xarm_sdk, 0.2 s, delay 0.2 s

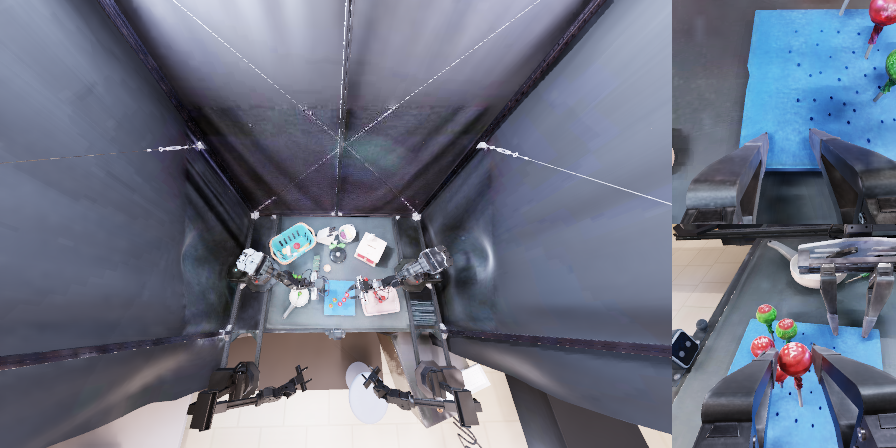R -132 -52 117, -21 92 -33, 98 20 -8, 23. L -75 58 32, 2 -82 -58, -100 -3 0, 31. Camera -252 44 1246, 44 -3 -90, 0 -100 3
right.set_servo_cartesian([-131.5, -52.2, 116.7, -165.5, -70.4, 87.7])
right.set_gripper_position(320)
left.set_servo_cartesian([-75.3, 57.8, 32.2, -179.9, -54.9, -88.5])
left.set_gripper_position(430)

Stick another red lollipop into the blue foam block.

right.set_servo_cartesian([-125.5, -39.1, 118.7, -171.5, -76.2, 92.2])
right.set_gripper_position(102)
left.set_servo_cartesian([-74.6, 59.7, 29.3, -179.5, -54.0, -88.7])
left.set_gripper_position(424)
